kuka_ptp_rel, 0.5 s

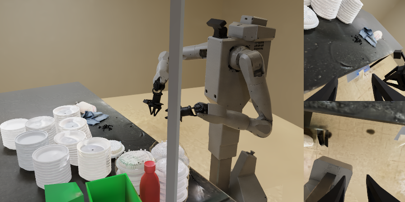R joints -68 -54 93 113 -126 -39 -58, 511 -144 89, 25 8 -97, 34 -94 0, 30. L joints -12 17 -4 -125 53 41 -1, 514 121 192, 78 -57 -26, -36 -75 56, 50. Torso joints -129. Base. Camera 1169 1695 902, -31 -89 -34, -94 33 0

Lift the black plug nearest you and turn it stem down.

R: GRIP(30.5)
L: GRIP(49.6)
SET_base({forward 23.8, left -4.6, turn_left 0.00})
